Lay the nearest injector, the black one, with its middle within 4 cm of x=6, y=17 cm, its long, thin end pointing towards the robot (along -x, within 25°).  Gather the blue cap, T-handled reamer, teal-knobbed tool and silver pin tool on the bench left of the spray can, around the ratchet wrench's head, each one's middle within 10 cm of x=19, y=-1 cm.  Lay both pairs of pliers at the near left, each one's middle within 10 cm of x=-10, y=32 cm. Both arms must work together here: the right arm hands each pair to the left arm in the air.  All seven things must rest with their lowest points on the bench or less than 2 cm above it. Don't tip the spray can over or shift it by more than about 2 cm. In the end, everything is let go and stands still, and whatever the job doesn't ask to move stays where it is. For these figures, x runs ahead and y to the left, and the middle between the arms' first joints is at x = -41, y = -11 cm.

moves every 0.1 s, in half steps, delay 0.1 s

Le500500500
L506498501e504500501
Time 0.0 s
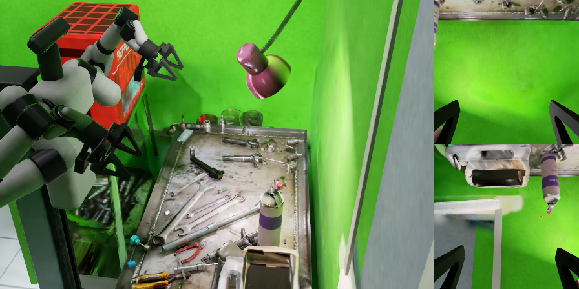C533 R452676491576564489516498599089e356690467 L470672614578561487516501599089e387691664

L512498502498500500500e508500501
L519498503494500501500e510500502
L523494507492500499500e512500502
L527492506490500500500e517500504
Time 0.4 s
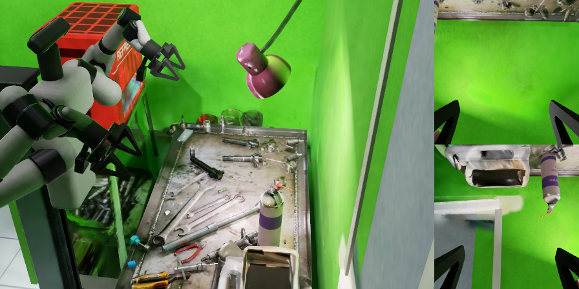C533 R452676491576564489516498599089e356690467 L473673616578561486515504599089e389691664

L533492507490500500500e521500503
L540492508488500500500e525498504
L544492507486500500500e525498504
L546494507486500500500e529496504
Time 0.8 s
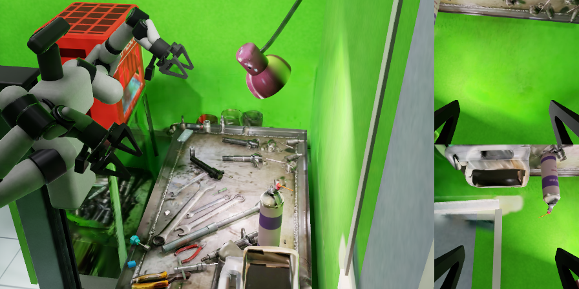C533 R452676491576564489516498599089e356690467 L479673617577561481515511598089e392691665

L550494507486500500500e531496505
L554496506486500500500e535494505
L557498505486502502500e537492504
L559502503488502502500e537490504
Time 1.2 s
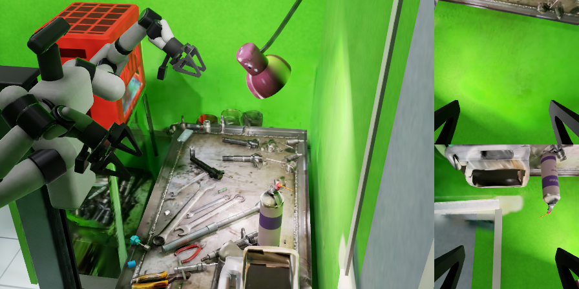C533 R452676491576564489516498599089e356690467 L491674619575561474515523596089e399691666

L561502503488500502500e537488504
L562506498488502502500e539488502
L564510498490502502500e539488502
L562514495490502503500e538486500
